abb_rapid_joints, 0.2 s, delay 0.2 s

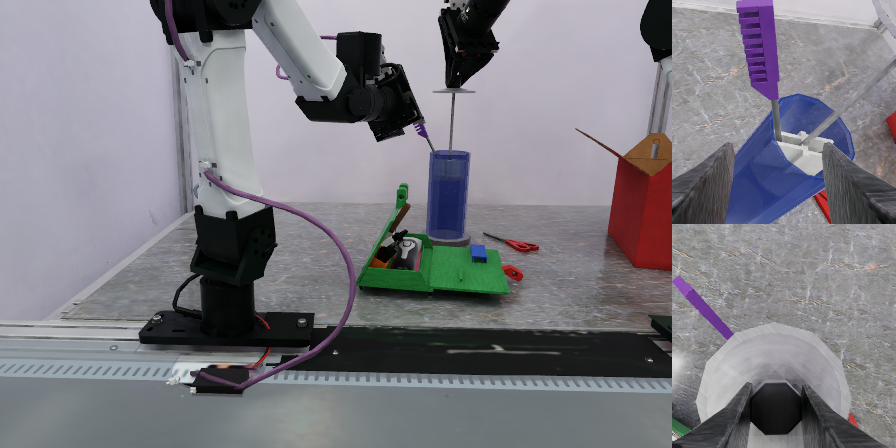R joints 37 114 129 -55 13 10, 426 -22 314, 73 28 -62, 36 -93 1, 22. L joints -32 83 44 38 -6 -28, 390 61 235, 90 -44 -4, -38 -80 47, 41. Camera -551 157 300, 96 4 -26, 4 -100 0
T_ROB_R: MoveAbsJ [37.0,114.2,129.4,-54.9,13.3,9.6], vmax, fine, tool0;
T_ROB_R: g_MoveTo 22.2;
T_ROB_L: MoveAbsJ [-32.4,83.4,43.9,37.6,-6.2,-27.9], vmax, fine, tool0;
T_ROB_L: g_MoveTo 41.1;

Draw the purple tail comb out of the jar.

T_ROB_R: g_MoveTo 0.0;
T_ROB_L: MoveAbsJ [-31.3,82.1,43.7,36.7,-6.8,-29.9], vmax, fine, tool0;
T_ROB_L: g_MoveTo 41.6;
